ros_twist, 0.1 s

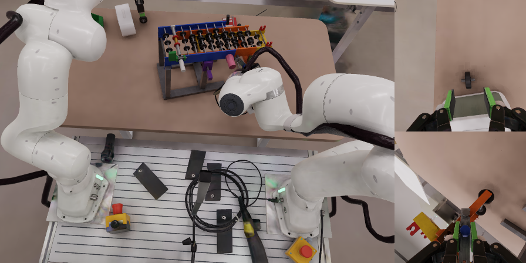R 391 -175 122, 78 -21 -59, -24 77 -59, 14. L 705 263 76, 0 0 -100, -97 -25 0, 46. Camera -258 -27 1010, 40 1 -92, 6 -100 1

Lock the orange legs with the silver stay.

right_twist: {linear: {x: 0.000, y: 0.000, z: 0.000}, angular: {x: -0.03, y: -0.01, z: 0.00}}
right_gripper: {position: 0.000}
left_twist: {linear: {x: 0.000, y: 0.000, z: 0.000}, angular: {x: 0.00, y: 0.00, z: 0.00}}
left_gripper: {position: 0.046}
